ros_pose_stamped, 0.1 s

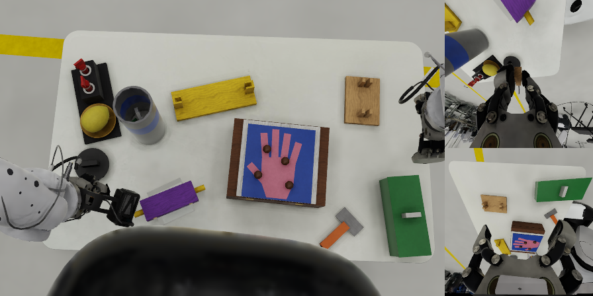R 415 -400 242, 2 -14 -99, -99 -10 0, 123. L 236 272 181, 16 -8 -98, -95 25 -18, 14. Camera 170 -9 1092, 20 2 -98, 8 -100 0
right_pose: {position: {x: 0.4150, y: -0.3999, z: 0.2422}, orientation: {x: 0.740, y: -0.669, z: 0.055, w: 0.047}}
right_gripper: {position: 0.1226}
left_pose: {position: {x: 0.2364, y: 0.2715, z: 0.1810}, orientation: {x: -0.606, y: 0.790, z: -0.084, w: 0.040}}
left_gripper: {position: 0.0136}

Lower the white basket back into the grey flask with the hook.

right_pose: {position: {x: 0.4153, y: -0.3998, z: 0.2422}, orientation: {x: 0.740, y: -0.669, z: 0.055, w: 0.047}}
left_pose: {position: {x: 0.2195, y: 0.2754, z: 0.1481}, orientation: {x: -0.577, y: 0.814, z: -0.039, w: 0.063}}
left_gripper: {position: 0.0000}
